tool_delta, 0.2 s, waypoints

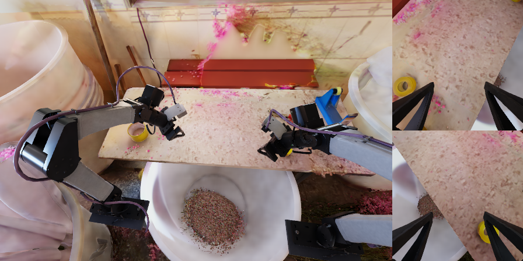R 232 613 339, -44 82 37, 68 3 73, 87. L -124 617 438, 52 82 23, 45 -4 -89, 89. Camera 725, -6 83 56, 100 7 0

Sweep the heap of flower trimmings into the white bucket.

R516512457493499506501 L516491456507499495501
